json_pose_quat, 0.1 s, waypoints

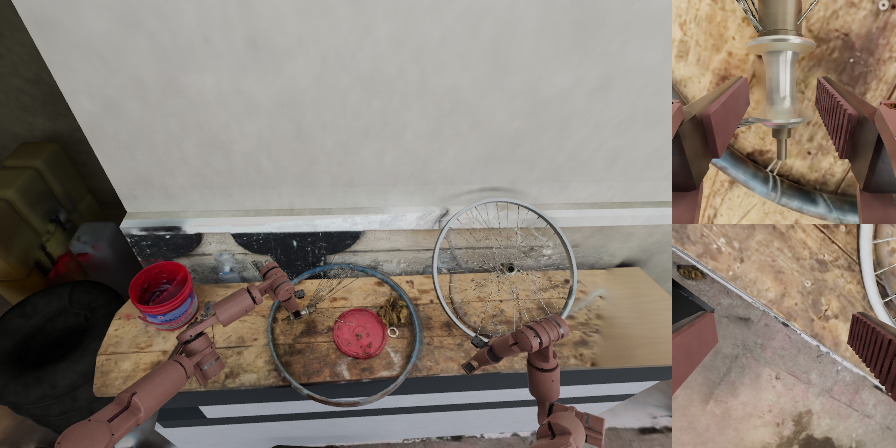R 392 -446 141, 29 0 -96, 62 -77 19, 81. L 572 129 69, 20 -16 -97, -88 -46 -10, 45. Camera -91 -6 1190, 70 1 -71, 4 -100 3
{"right": {"position": [0.392, -0.446, 0.141], "rotation": [0.050, 0.929, 0.338, 0.138], "gripper": 0.081}, "left": {"position": [0.572, 0.129, 0.069], "rotation": [0.017, 0.843, -0.521, 0.128], "gripper": 0.045}}

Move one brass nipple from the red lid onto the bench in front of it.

{"right": {"position": [0.391, -0.446, 0.141]}, "left": {"position": [0.540, 0.188, 0.119], "rotation": [0.017, 0.846, -0.518, 0.126], "gripper": 0.046}}
